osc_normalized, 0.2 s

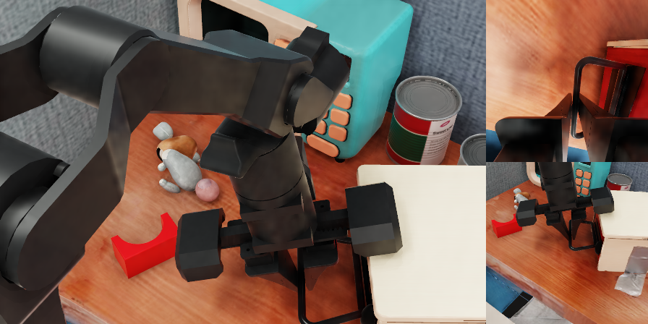R 286 16 35, 13 -21 -97, 64 -73 24, 6. Camera -25 -185 591, 51 45 -73, 66 -75 0

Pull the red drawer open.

[-0.020, 0.023, 0.000, 0.001, 0.000, 0.001, 1.00]
